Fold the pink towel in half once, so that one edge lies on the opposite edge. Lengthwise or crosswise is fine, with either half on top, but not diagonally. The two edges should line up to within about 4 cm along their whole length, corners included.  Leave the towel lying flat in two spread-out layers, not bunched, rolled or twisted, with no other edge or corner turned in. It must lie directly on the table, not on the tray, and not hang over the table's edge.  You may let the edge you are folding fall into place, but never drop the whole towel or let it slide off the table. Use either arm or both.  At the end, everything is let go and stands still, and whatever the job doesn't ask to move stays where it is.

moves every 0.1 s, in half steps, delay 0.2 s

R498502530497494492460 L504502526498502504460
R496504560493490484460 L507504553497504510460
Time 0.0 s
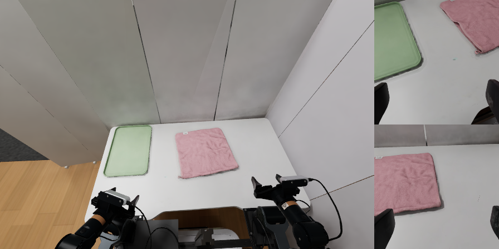C553 R580665303489549586599504510100 L439668288522561576596502470100

R496504560493490484464 L507502553499504510464
R496506568493486482483 L510504563499506512484
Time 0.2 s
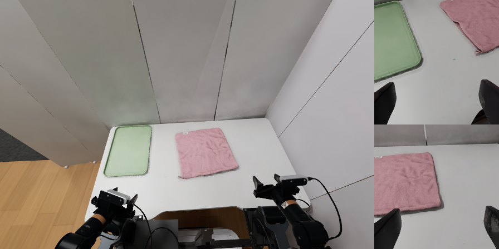C553 R580665304489550586599502511076 L440668289522562575595502470076

R493510576493484480494 L513504571499508512495
R492512586492482475500 L515508581497510516500
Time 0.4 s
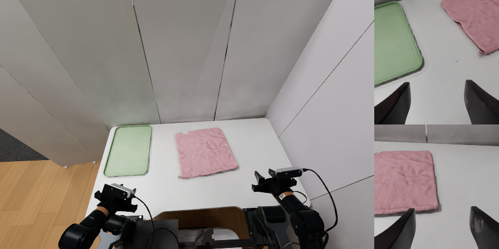C553 R579665311489554584599497515050 L441669295521564574595505469051

R492514592492482471500 L518508587499512516500
R492514592492480471500 L522510588499514518500
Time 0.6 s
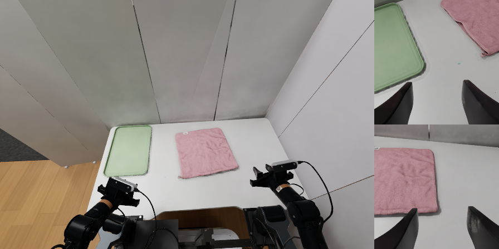C553 R579666315488556582598494519050 L441669299520565573594508467051

R490508588494478474500 L523508584499514516500
R488504587496476474500 L527508584499514516500
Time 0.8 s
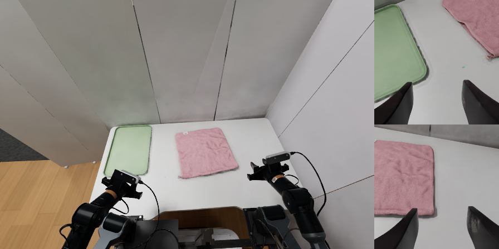C553 R578669324488562578596486526050 L443671308519568571592512463051

R486506587496476476500 L530504586501516516500
R487508583495478478500 L531502584503516516500
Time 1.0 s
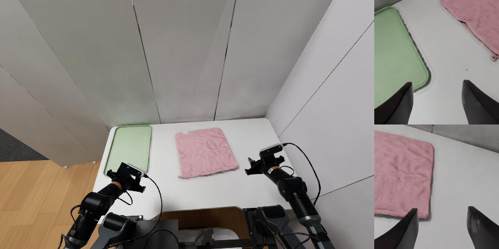C553 R577670331488564575592479533050 L445673313518571568590516459051

R485512583495478478500 L533504584503518516500
R483514583493478478500 L537508585501518516500
